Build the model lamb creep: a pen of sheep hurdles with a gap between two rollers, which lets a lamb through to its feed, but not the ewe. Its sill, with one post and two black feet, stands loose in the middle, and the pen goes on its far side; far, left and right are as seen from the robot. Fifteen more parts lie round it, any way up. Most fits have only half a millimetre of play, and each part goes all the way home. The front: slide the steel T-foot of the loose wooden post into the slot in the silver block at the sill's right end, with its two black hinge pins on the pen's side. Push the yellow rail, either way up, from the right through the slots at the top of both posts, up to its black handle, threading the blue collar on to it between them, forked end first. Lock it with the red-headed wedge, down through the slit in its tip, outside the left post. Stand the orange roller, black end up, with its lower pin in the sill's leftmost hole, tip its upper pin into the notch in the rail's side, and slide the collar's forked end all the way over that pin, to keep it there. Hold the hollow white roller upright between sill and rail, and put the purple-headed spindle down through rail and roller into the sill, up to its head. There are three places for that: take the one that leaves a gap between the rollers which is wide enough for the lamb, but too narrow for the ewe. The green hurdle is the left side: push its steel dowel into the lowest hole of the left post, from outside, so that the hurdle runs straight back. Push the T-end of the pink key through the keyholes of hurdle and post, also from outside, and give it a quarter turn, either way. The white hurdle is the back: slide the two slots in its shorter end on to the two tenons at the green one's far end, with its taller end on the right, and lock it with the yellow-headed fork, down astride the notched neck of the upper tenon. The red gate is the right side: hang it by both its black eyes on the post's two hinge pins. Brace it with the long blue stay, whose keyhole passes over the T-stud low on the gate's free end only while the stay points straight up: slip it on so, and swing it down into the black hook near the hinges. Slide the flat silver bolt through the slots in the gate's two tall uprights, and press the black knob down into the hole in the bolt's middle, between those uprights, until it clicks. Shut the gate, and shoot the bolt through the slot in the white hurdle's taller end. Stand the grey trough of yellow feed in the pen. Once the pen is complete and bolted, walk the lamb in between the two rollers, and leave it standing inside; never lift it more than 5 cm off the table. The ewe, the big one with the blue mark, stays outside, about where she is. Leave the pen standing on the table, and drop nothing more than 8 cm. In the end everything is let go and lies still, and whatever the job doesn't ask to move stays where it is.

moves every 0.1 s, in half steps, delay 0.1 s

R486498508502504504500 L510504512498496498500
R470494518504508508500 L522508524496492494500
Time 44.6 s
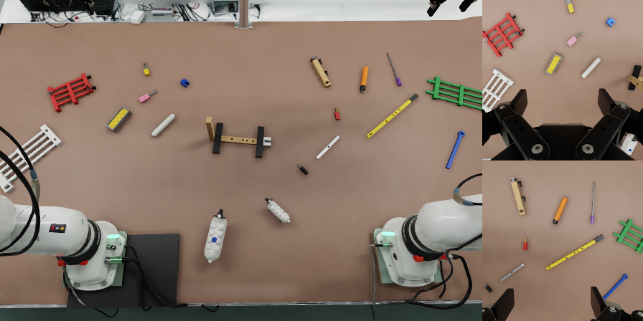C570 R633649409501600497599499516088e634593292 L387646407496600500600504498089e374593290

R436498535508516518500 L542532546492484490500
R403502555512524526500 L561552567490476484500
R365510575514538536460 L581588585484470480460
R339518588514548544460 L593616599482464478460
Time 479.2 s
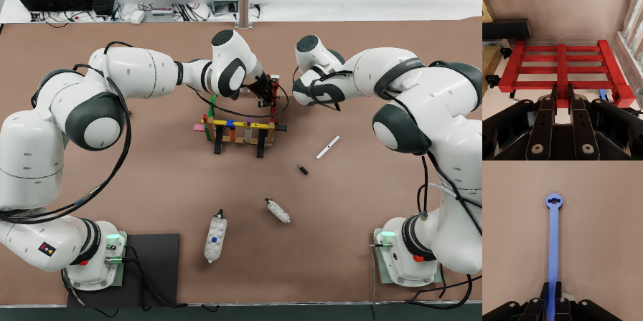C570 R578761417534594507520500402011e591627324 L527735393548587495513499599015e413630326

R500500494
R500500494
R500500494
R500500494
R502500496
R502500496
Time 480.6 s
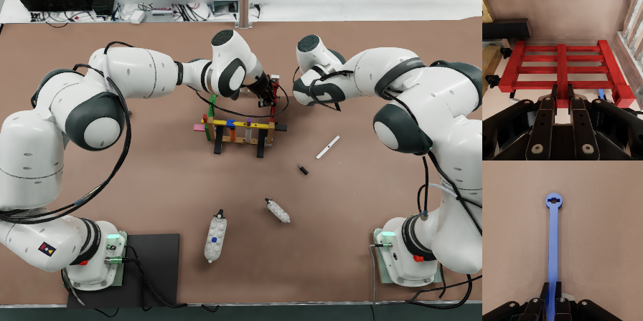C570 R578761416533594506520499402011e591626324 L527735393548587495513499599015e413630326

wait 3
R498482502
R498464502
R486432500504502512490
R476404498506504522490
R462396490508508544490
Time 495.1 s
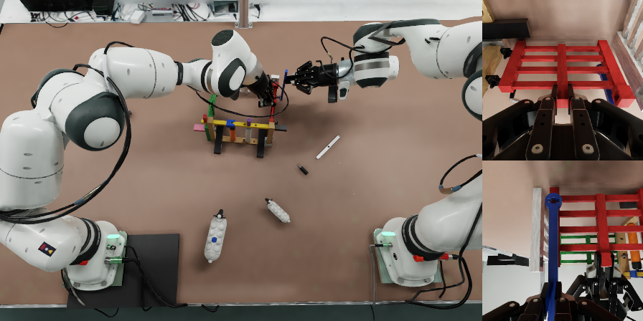C570 R537723410408536513486500401011e627611327 L527735393548587495513499599015e413630326

hold
R498500502
R498502500
hold
R498504500
R498504502
R500504504
R500502506
R500500506
R498500506
R498498504
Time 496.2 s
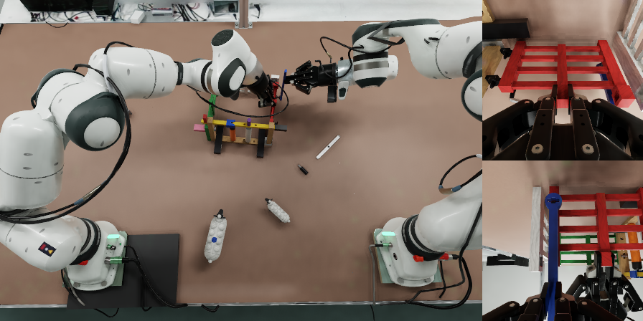C570 R536722410408536513486500401011e626611326 L527735393548587495513499599015e413630326

R498500502
R498502500
hold
R500504500
R498504500
R494504500
R492504502
R492504502
R492502502
R494502502
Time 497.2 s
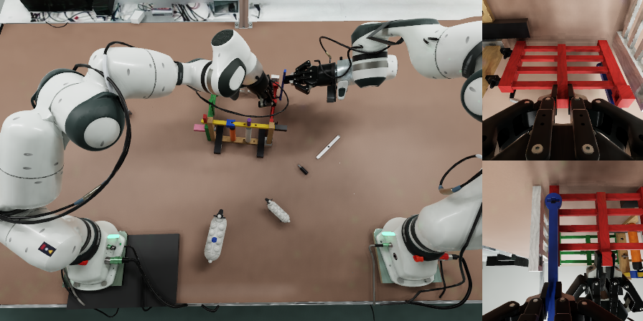C570 R536722410408537513486500401011e626612326 L527735393548587495513499599015e413630326

R494502502
R494502502
R494502504
R494502504
R496502504
R496502504
R496502502
R496502502
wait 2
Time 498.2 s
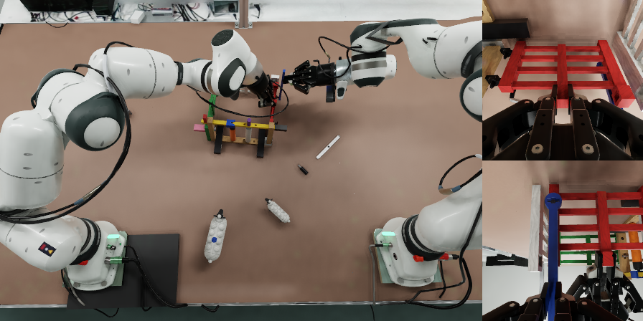C570 R535722410408537513487500401011e626612327 L527735393548587495513499599015e413630326

hold
hold
hold
hold
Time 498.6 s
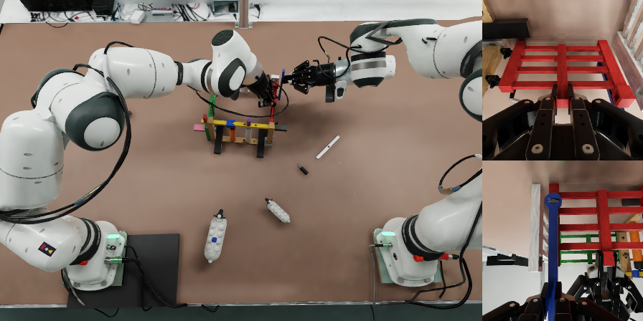C570 R534723411408536513486500401011e626612327 L527735393548587495513499599015e413630326

R500500500
R498500500
R496500500
R494500500
R494500500
R494500502
R492502502
R492502502
R492500502
R494500500
R496500500
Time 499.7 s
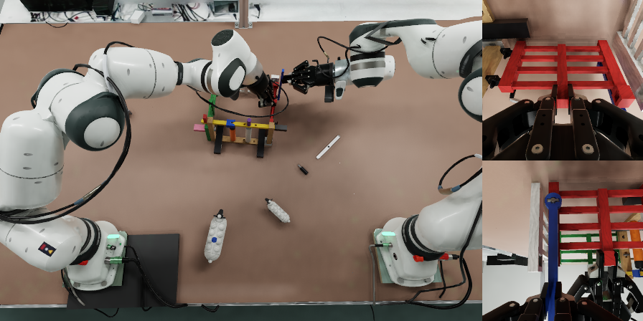C570 R534723411408536513486500401011e626612327 L527735393548587495513499599015e413630326

hold
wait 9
R500502496506500500490
R500502490512500500490
R500502484516500500490
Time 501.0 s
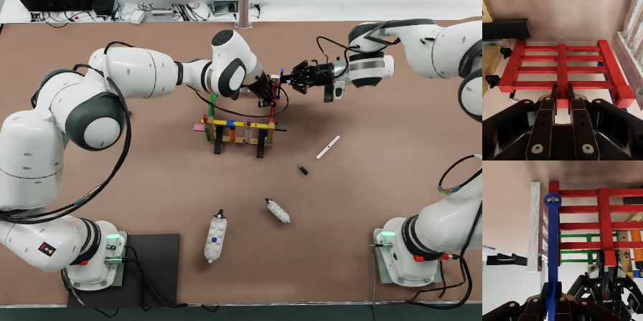C570 R533723411408536513486501401011e625612327 L527735393548587495513499599015e413630326

R502504478520498500490
R504504474520498500490 L502502496
R506504470522498498490 L504502496
R508506470522498498490 L504502496
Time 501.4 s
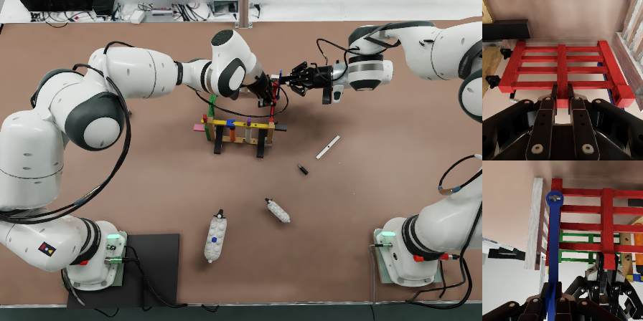C570 R532723409407534516486507401011e625612327 L527735393548587495513499599015e413629326

R508506470524496498490 L504502496
R510506470522496498490 L504502496
R510506470522498498490 L504502496
R510508470522498500490 L504502496
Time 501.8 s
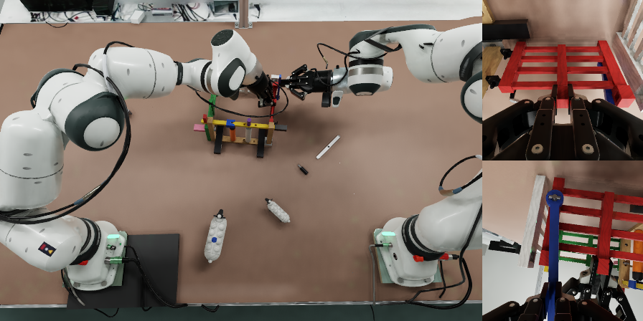C570 R532723407407532519486517402011e625611326 L527735393548587495513499599015e413629326

R512508470522498500490 L504502496
R514510470522498500490 L504502496
R516510472522498498490 L504502496
R518510474522498498490 L504502496
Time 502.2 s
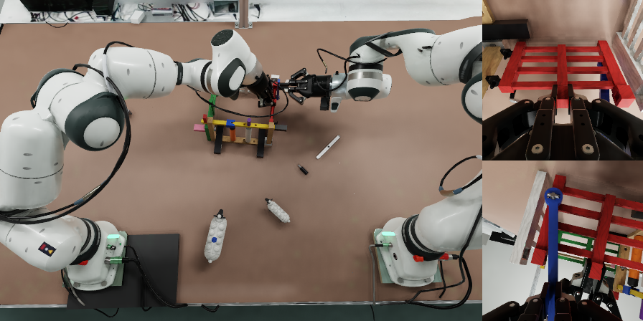C570 R531724404407529521487526404011e625611325 L527735393548587495513499599015e413629326

R518510476520498498490 L504502496
R518510478518498498490 L504502496
R518510478516498500490 L504502496
R518510480516500500490 L504502496
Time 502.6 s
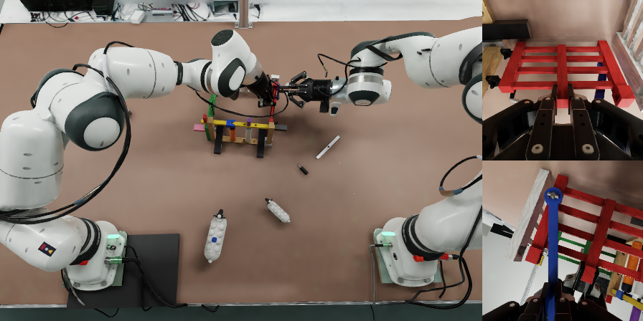C570 R531724401406528522488535407011e625610325 L527735393548587495513499599015e413629326

R518510480516500500490 L504502496
R518510482514500502490 L504502496
R518510482514500502490 L504502496
R518510482514498502490 L504502496
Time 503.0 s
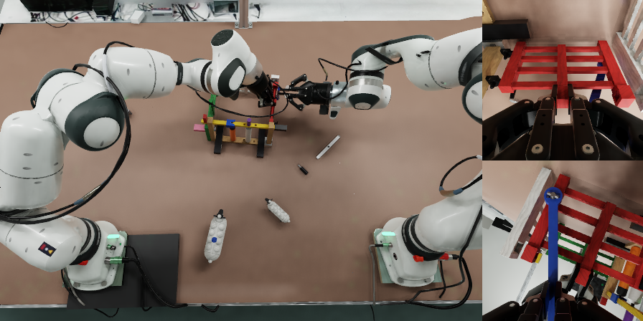C570 R531725399406526523489541410011e625610325 L527735393548587495513499599015e413629326

R518510482514498502490 L504502496
R518510484514498502490 L504502496
R518510484514500504490 L504502496
R518508488510500504490 L504502496
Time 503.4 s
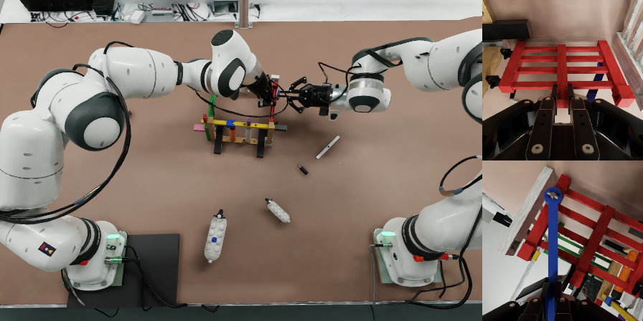C570 R531726397406525524490547412011e625610325 L527735393548587495513499599015e413629326

R518506490506500504490 L504502496
R518506494 L504502496
R518504494 L504502496
R518504494 L504502496
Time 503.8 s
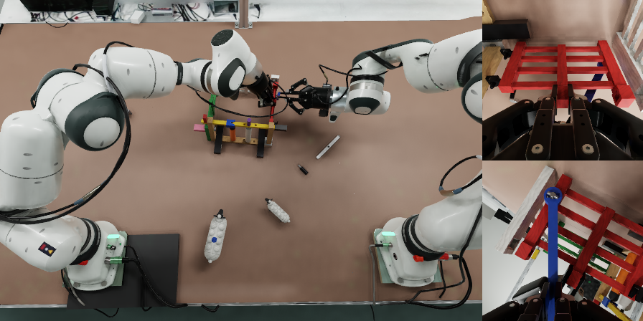C570 R531726397406524524490549414011e625611325 L527735393548587495513499599015e413629326

R518504496 L504502496
R518504496 L504502496
R516504496 L504502496
R512504498 L504502496
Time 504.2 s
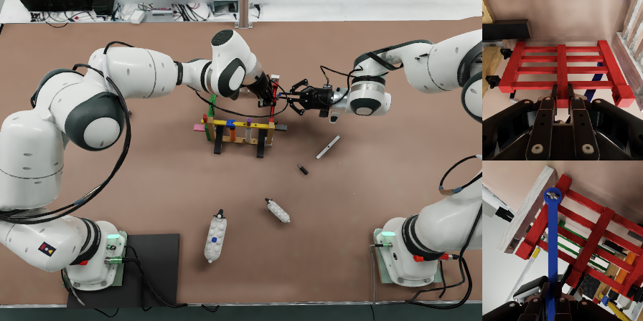C570 R532726396405522524489550414011e625611326 L527735393548587495513499599015e413629326

R508504498 L504502496
R506504500 L504502496
R504502500 L504502496
R504502500 L504502496
R504502500 L504502496
R504502500 L504502496
R504502500 L504502496
R504502500 L504502496
R504502500 L504502496
R504502500 L504502496
R504502500 L504502496
R504504498502498498490 L504502496
R504504496504498498490 L504502496
R502504496506496498490 L504502496
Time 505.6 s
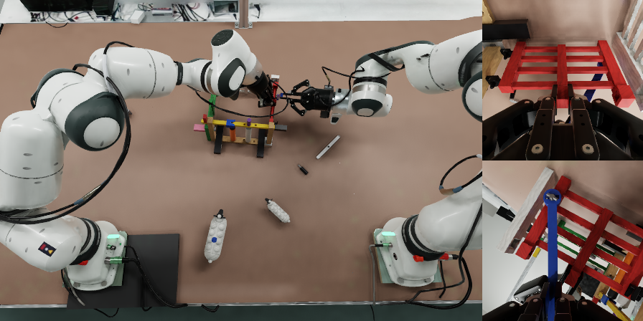C570 R533727396405521524489550414011e626611326 L527735393548587495513499599015e413629326

R502504494506494500490 L504502496
R502506494508496500490 L504502496
R500508492510496500490 L504502496
R498508490512496498490 L504502496
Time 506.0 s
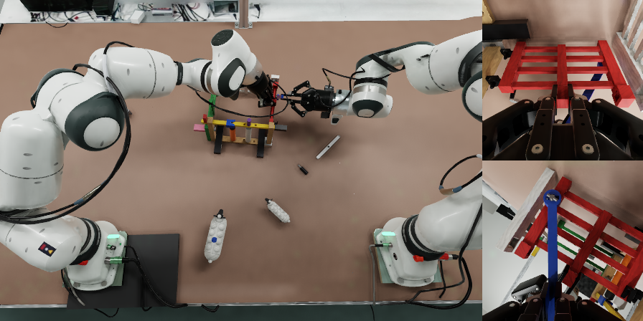C570 R533727395405521524490553416011e626611326 L527735393548587495513499599015e413629326

R498510490512498498490 L504502496
R496510490514498498490 L504502496
R496510490514500498490 L504502496
R496510490514500498490 L504502496
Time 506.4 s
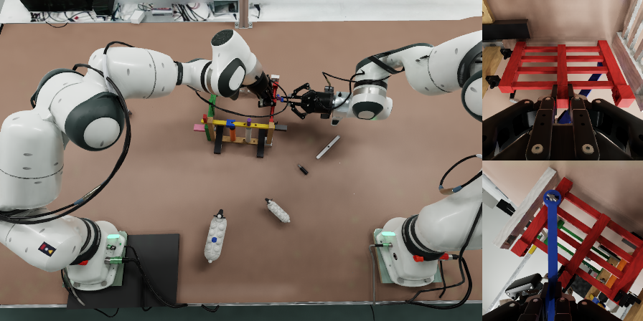C570 R533728393405520524492559419011e626611326 L527735393548587495513499599015e413629326

R494510490514502498490 L504502496
R492512490516502496490 L504502496
R490514488518504496490 L504502496
R490516486520504494490 L504502496
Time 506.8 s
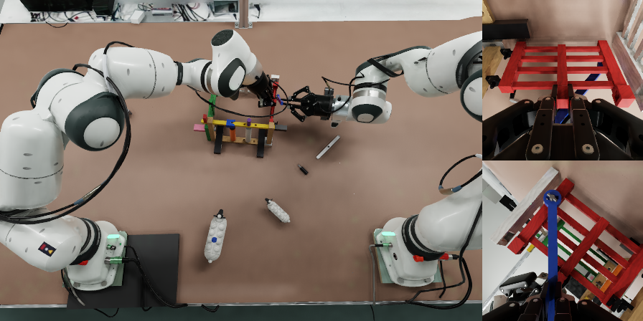C570 R533730392405519525493564424011e626612327 L527735393548587495513499599015e413629326

R490516486520504494490 L504502496
R490516486520504494490 L504502496
R490516488520504494490 L504502496
R488516488520504494490 L504502498
